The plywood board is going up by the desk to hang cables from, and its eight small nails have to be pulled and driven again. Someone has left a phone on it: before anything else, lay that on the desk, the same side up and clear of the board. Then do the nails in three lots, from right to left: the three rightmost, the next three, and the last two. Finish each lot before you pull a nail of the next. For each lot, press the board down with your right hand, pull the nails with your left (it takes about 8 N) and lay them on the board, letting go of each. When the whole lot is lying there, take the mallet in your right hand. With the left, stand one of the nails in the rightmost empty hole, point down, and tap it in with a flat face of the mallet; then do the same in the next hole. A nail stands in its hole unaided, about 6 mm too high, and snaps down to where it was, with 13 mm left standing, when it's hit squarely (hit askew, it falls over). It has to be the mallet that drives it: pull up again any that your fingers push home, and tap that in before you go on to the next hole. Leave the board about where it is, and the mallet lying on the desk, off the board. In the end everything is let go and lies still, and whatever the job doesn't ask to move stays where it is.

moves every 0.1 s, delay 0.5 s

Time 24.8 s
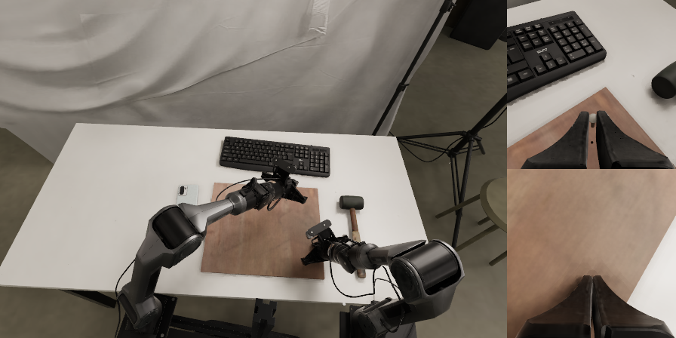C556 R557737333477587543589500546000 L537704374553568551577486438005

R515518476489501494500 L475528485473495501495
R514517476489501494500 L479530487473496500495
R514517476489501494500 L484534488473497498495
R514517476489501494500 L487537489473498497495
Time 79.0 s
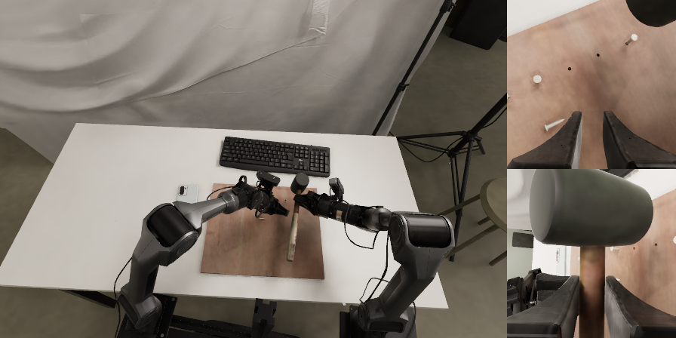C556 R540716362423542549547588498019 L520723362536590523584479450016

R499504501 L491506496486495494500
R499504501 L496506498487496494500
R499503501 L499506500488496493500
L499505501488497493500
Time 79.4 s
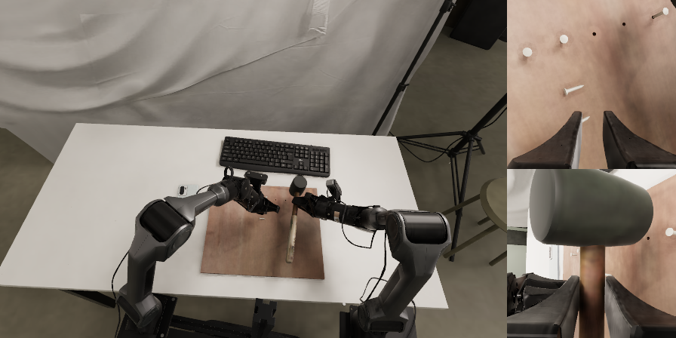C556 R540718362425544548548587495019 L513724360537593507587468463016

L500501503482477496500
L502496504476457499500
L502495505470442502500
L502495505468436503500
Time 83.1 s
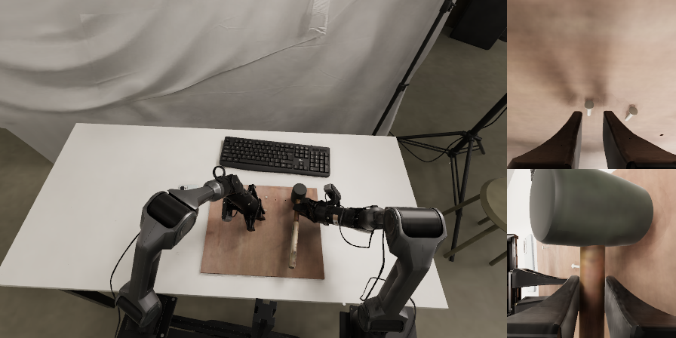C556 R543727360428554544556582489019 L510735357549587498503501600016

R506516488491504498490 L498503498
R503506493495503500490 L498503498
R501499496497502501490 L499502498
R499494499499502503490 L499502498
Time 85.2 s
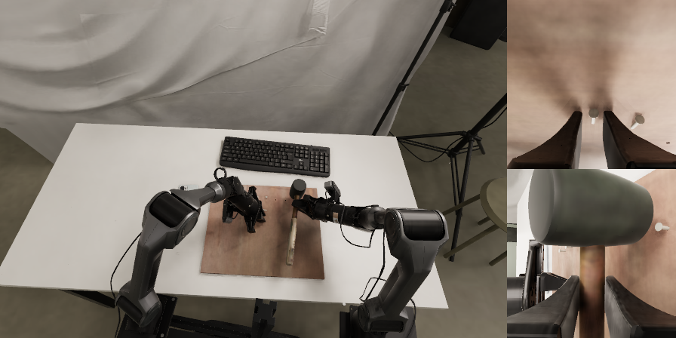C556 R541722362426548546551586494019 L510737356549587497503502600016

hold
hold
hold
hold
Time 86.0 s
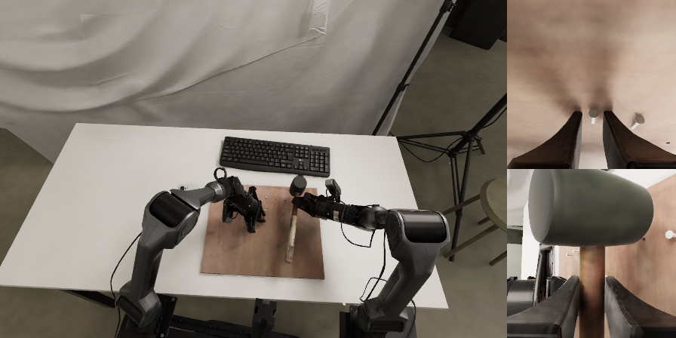C556 R541719363425546548550586495019 L510737356549587497503502600016

R527489503500513501490 L498500500500499501484
R533496502497516501490 L498500500500499501484
R540500500495519501490 L498489499500500501495
R542503499495520500490 L498479499500500501495
R530504500496514500490 L499480500512521501495
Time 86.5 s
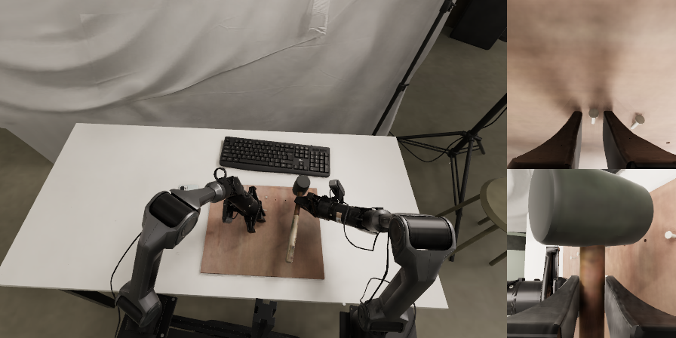C556 R545714362429543555548587494019 L510737356549587497503501600010

R517504500497508499490 L501484500522542500495
R508503501499504499490 L502489501531559500495
R505503501 L503491501534564500495
R505504501 L503491501535565500495
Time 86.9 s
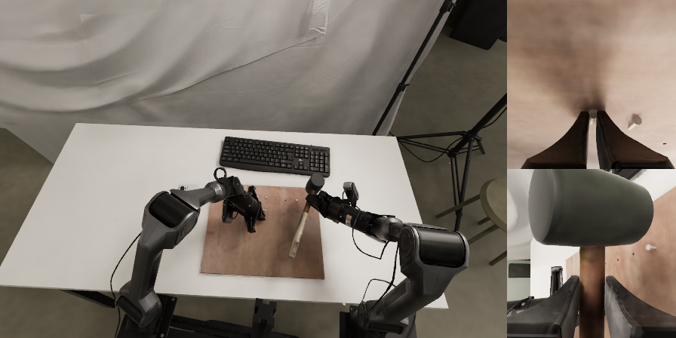C556 R554712361438543565544588484019 L509736357547588498502501600005

R504503501 L503491501535565500495
R503503500 L503491501535566500495
R503503500 L503491501535566500495
R502502500 L504487502531548504495
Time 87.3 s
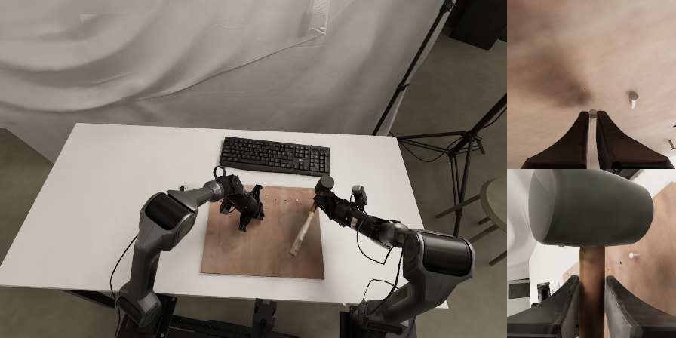C556 R558713361442544569542588479019 L509734358547588497551476583005

L504483504527529507495
L507480507524514507495
L508480511524510507495
L511482515524508506495
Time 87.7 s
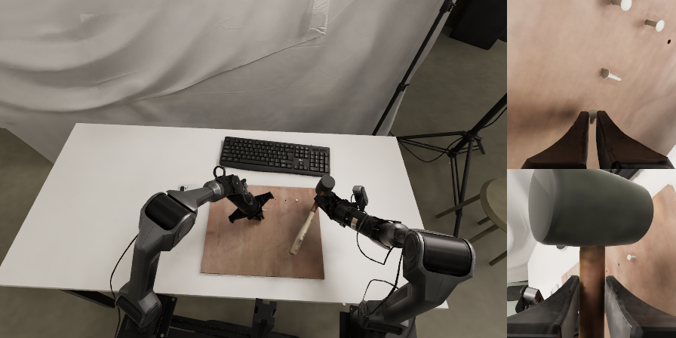C556 R558713361443545569543588479019 L511732358545589496588456515005

L513483517524508505495
L517483519525508503495
L519484521525509502495
L523485524524510499495
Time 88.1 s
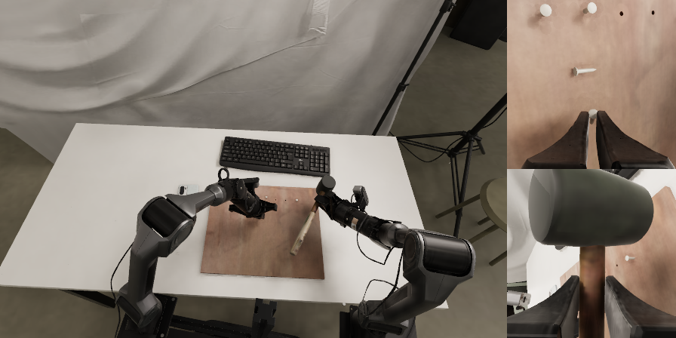C556 R559713361443545569544588479019 L513728358539592508591463478005

L525486525523511497495
L527490526523511496495
L529494528523513496495
L530496527524514497495
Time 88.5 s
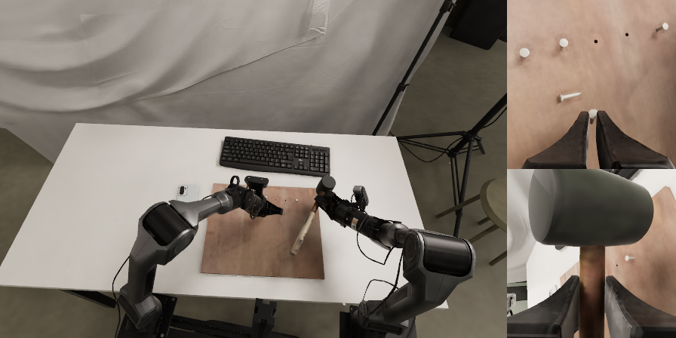C556 R559713361443545569543588479019 L518725362536589527589476462005

L529496526522513497495
L523493520517509496495
L520493518516509496495
L518494516516509497495
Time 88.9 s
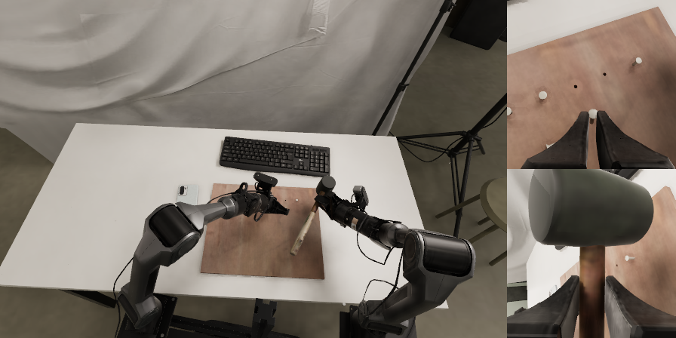C556 R559713361443545569543588479019 L525724368543580542583484447005

L518496514515509497495
L514494512512507497495
L510494507508504497495
L507494504505502498495
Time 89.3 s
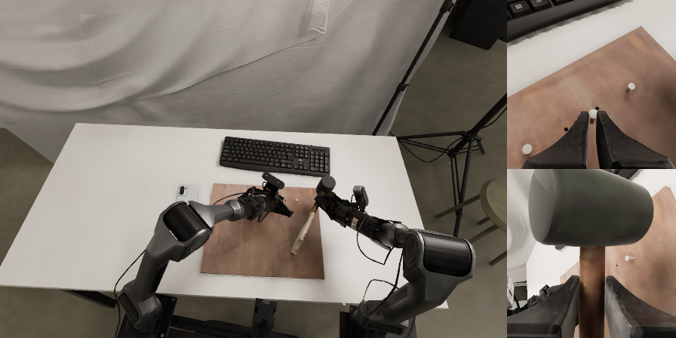C556 R559713361443545569543588479019 L531726373550571550576493435005

L505497501504501498495
L503500500503501498495
L501502498
L501501499
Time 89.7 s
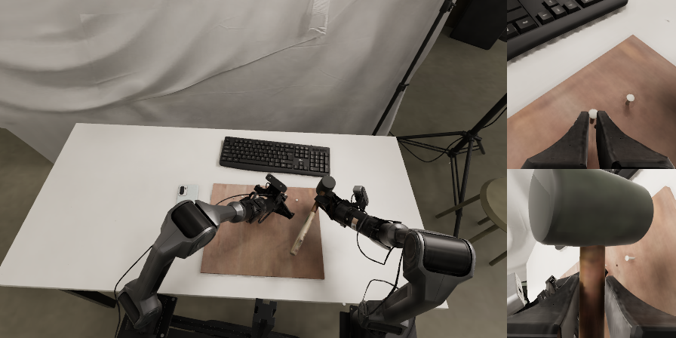C556 R559713361443545569543588479019 L535728375555564553570499429005

L503498501
L504496502
L504495503
L504495503
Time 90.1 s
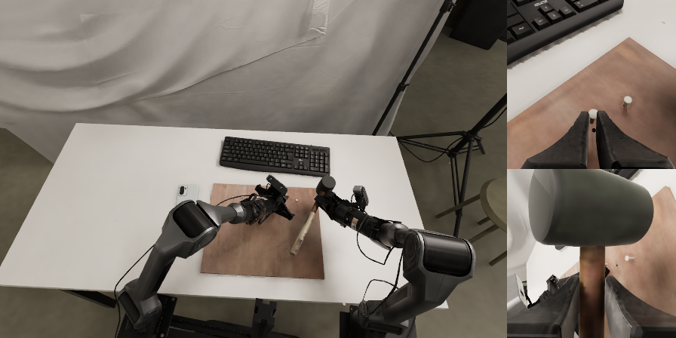C556 R559713361443545569543588479019 L535729374556563554569500428005

L504495503
L503495503
L503496502
L502496502
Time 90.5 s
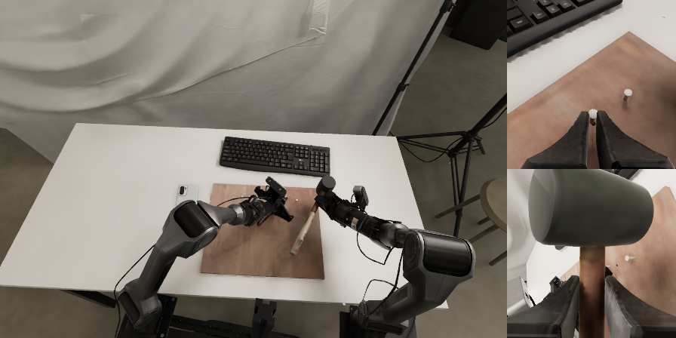C556 R559713361443545569543588479019 L534730374556563554569500428005

L502497502
L501497502
L501498501
hold
hold
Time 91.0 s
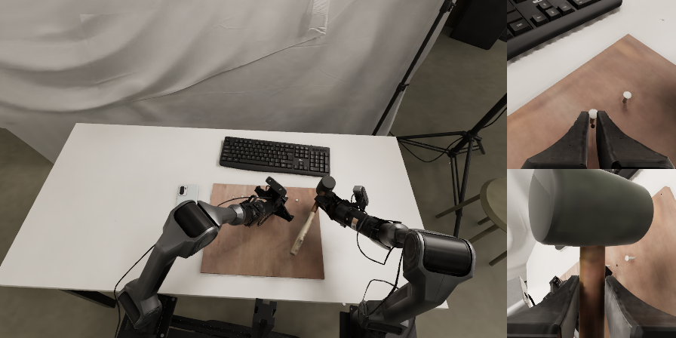C556 R559713361443545569543588479019 L535729374557562554569500428005

L498502499
L497504497
L496507495
L495508495
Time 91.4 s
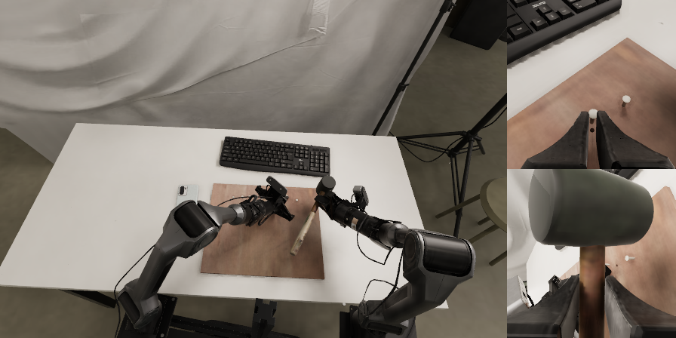C556 R559713361443545569543588479019 L535729374557561555569500428005

L496509495
L497509496
L497510497
L498509498
L498509498
L499507498
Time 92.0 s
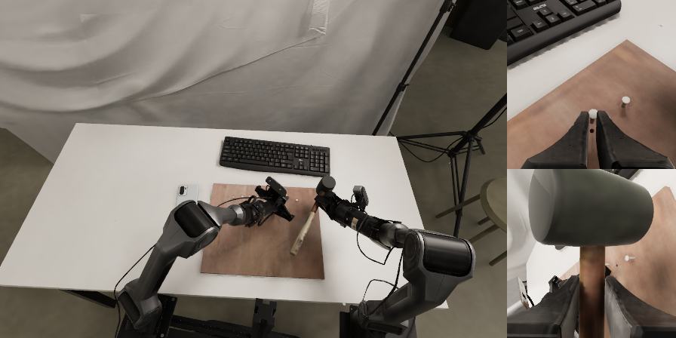C556 R559713361443545569543588479019 L535729374558560555569500428005

L500506499
L500505500
L501505500
L500505500
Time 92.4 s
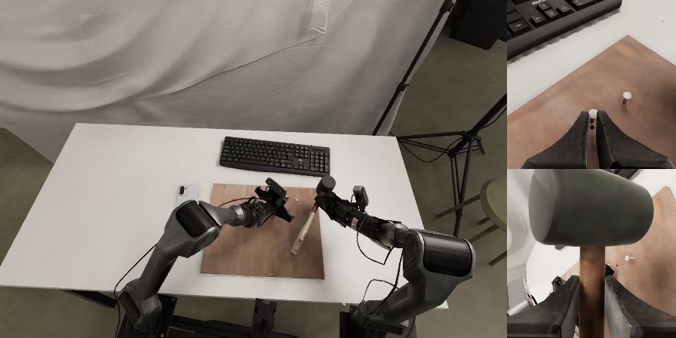C556 R559713361443545569543588479019 L535731374557561555569500428005

L500505500
L499505500
L500505500
L500500500
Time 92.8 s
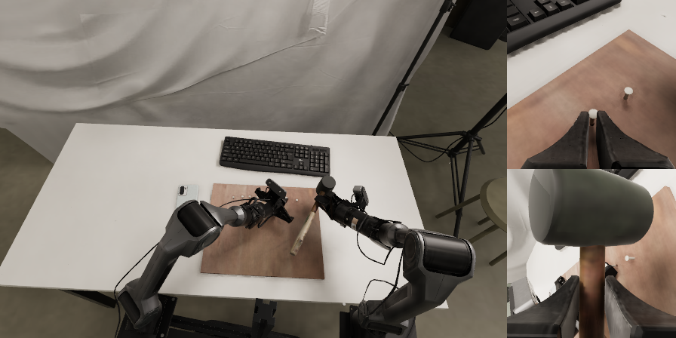C556 R559713361443545569543588479019 L535732374557561555569500428005

hold
hold
hold
L500501500500500500514
L500501500500500500511
L500501500500500500507
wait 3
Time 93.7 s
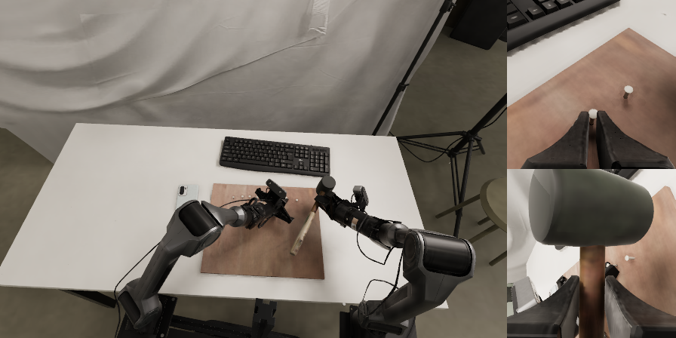C556 R559713361443545569543588479019 L535732374557561555569500428009

L498493498
L496486496
L496472495
L495461494
L495470495
L490481494492496503500
L485491492485493505500
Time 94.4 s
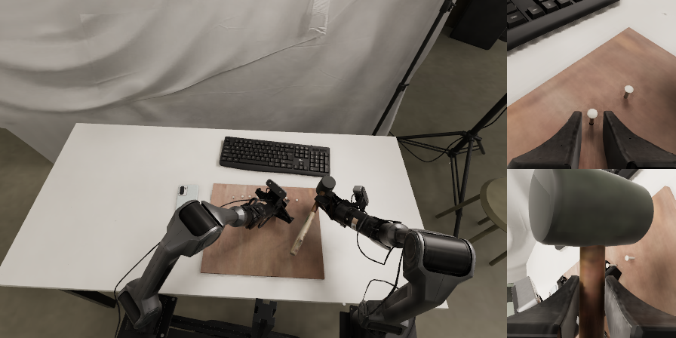C556 R559713361443545569543588479019 L535731374557561555569500428016

L478493491480489506500
L475491493479487506500
L471493493479487506500
L469496493479487505500
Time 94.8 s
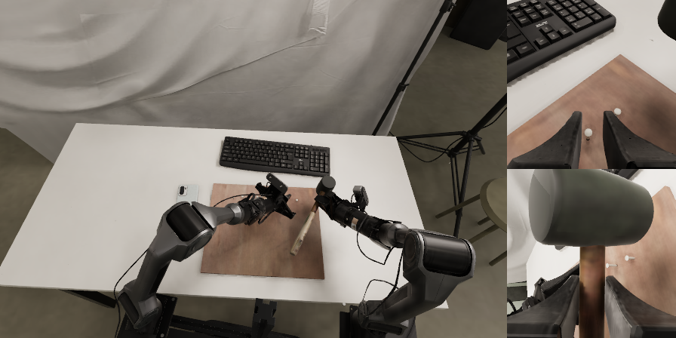C556 R559713361443545569543588479019 L535721373557560555569500428016

R485500504500494500490 L472499492480488503500
R470501507501489499490 L475499493481491502500
R464499509502487499490 L480499494484493501500
R458498508503486500490 L482500494484495500500
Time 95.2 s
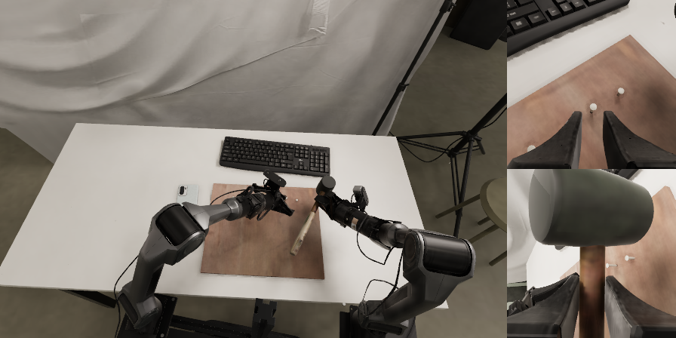C556 R559713361443545569543588479019 L529720371546576547578492437016

R456498507503486500490 L483501494484495499500
R459499505503487500490 L484501494484496499500
R458498504503487500490 L485504494484496499500
R458498502503487500490 L486508493483496498500
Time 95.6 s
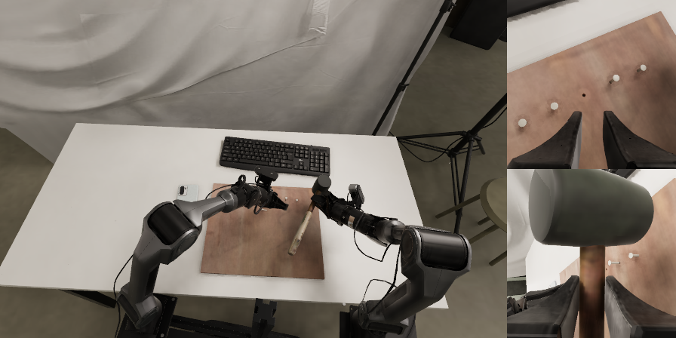C556 R553714363438545564545587482019 L521721370538586534585483450016

R459498502504488500490 L487510493483497498500
R472497501503491500490 L491507494488498499500
R487505499500495498490 L491509494485498497500
R498511498497499497490 L491511494483498496500
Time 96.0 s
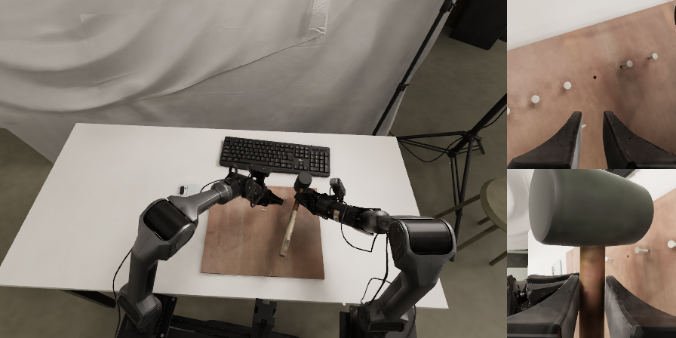C556 R539715365429544555547588491019 L517721369537590522587474458016

R500510498497499497490 L492510494485499496500
R499505498 L493511494484499495500
R497500498 L496511494483499494500
R497498499 L496510495484499494500
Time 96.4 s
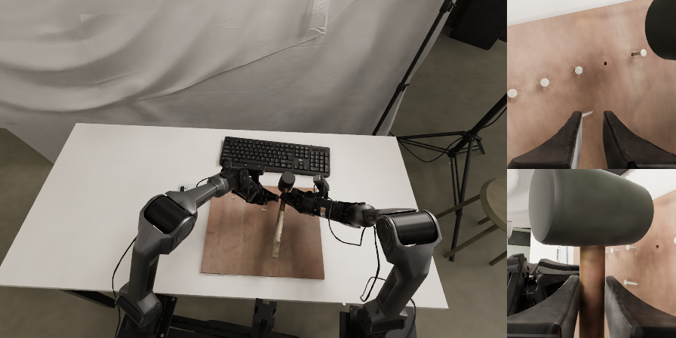C556 R530716365424544549548588496019 L514724369539592511588467466016

R497498500 L496506494478479497500
R497498500 L497502494472460500500
R498498500 L498499496466444502500
R498497501 L498499496463439503500
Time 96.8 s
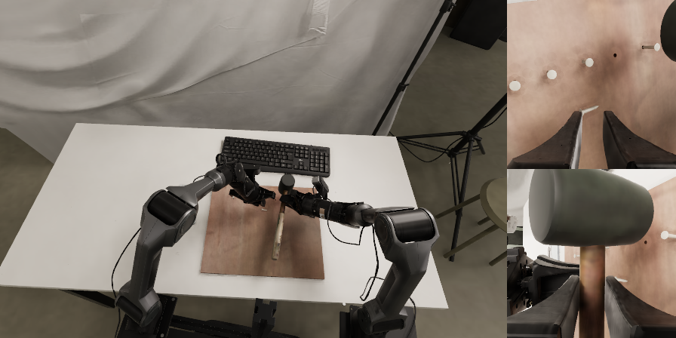C556 R531719364425547548550586493019 L512728369544590495587456476016

R499498501 L498499497463437504500
R499498501 L497500496462437504500
L497500496462437504500
L496501495462437504500
